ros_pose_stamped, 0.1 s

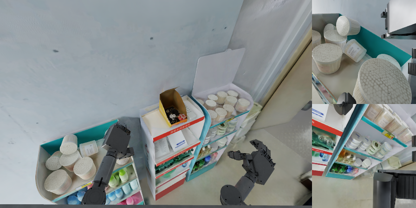R 422 -455 109, 72 16 -67, -17 98 5, 124, tips -60 -28 152, -102 -169 146, -78 -190 142, -6 -90 64. L 433 212 180, 8 50 -86, 95 23 22, 116, tips -60 53 145, -88 180 129, -68 210 123, -11 105 32. Base. Camera 55 1 778, 75 0 -66, 0 -100 0
right_pose: {position: {x: 0.4216, y: -0.4554, z: 0.1089}, orientation: {x: -0.070, y: 0.912, z: 0.059, w: 0.399}}
right_gripper: {position: 0.1239}
right_thumb: {thumb_x: -0.0604, thumb_y: -0.0283, thumb_z: 0.1519}
right_index: {index_x: -0.1023, index_y: -0.1688, index_z: 0.1462}
right_middle: {middle_x: -0.0785, middle_y: -0.1900, middle_z: 0.1422}
right_ring: {ring_x: -0.0056, ring_y: -0.0898, ring_z: 0.0638}
left_pose: {position: {x: 0.4334, y: 0.2116, z: 0.1796}, orientation: {x: -0.576, y: -0.774, z: -0.233, w: 0.123}}
left_gripper: {position: 0.1159}
left_thumb: {thumb_x: -0.0604, thumb_y: 0.0526, thumb_z: 0.1450}
left_index: {index_x: -0.0876, index_y: 0.1805, index_z: 0.1289}
left_middle: {middle_x: -0.0681, middle_y: 0.2102, middle_z: 0.1235}
left_ring: {ring_x: -0.0110, ring_y: 0.1048, ring_z: 0.0324}
base: {forward: 0.0000, left: 0.0000, turn_left: 0.000}

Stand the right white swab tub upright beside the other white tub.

right_pose: {position: {x: 0.4218, y: -0.4553, z: 0.1089}, orientation: {x: -0.070, y: 0.912, z: 0.059, w: 0.399}}
right_gripper: {position: 0.1240}
right_thumb: {thumb_x: -0.0604, thumb_y: -0.0284, thumb_z: 0.1519}
right_index: {index_x: -0.1029, index_y: -0.1696, index_z: 0.1460}
right_middle: {middle_x: -0.0785, middle_y: -0.1901, middle_z: 0.1421}
left_pose: {position: {x: 0.4330, y: 0.2115, z: 0.1680}, orientation: {x: -0.576, y: -0.773, z: -0.234, w: 0.123}}
left_gripper: {position: 0.1181}
left_thumb: {thumb_x: -0.0601, thumb_y: 0.0528, thumb_z: 0.1449}
left_index: {index_x: -0.0874, index_y: 0.1800, index_z: 0.1290}
left_middle: {middle_x: -0.0679, middle_y: 0.2099, middle_z: 0.1236}
left_ring: {ring_x: -0.0110, ring_y: 0.1048, ring_z: 0.0322}
base: {forward: -0.0001, left: 0.0000, turn_left: 0.000}
